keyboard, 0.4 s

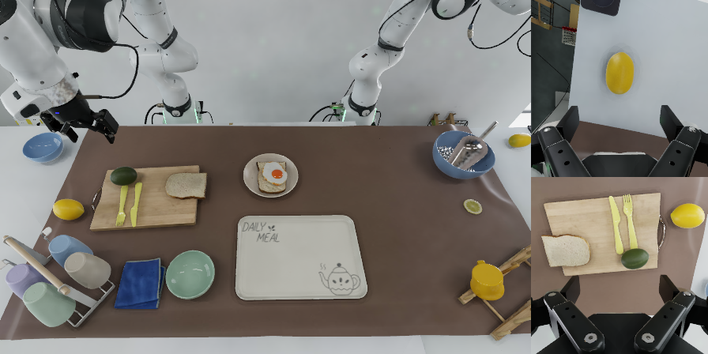R -424 556 524, -3 99 13, -100 -4 1, 88. L 1006 727 825, -1 100 -1, 26 0 -97, 88. Camera 889, 1 80 60, 100 -1 0

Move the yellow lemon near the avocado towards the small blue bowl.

L> f49
